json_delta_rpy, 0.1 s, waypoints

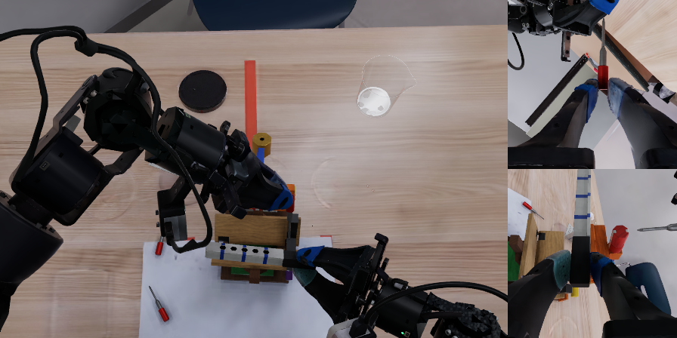R 228 -56 186, 49 84 -22, 59 -14 80, 15. L 282 -35 278, -27 -78 -56, 76 19 -62, 8. Camera 125 2 814, 33 -1 -94, -3 -100 0

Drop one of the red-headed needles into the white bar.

{"right": {"position": {"x": 0.4, "y": -0.3, "z": 0.2}, "rotation": {"roll": 0.1, "pitch": 0.0, "yaw": 0.1}, "grip": 0.00}, "left": {"position": {"x": 5.2, "y": 9.2, "z": -7.9}, "rotation": {"roll": 4.9, "pitch": -2.5, "yaw": -1.4}, "grip": 0.00}}
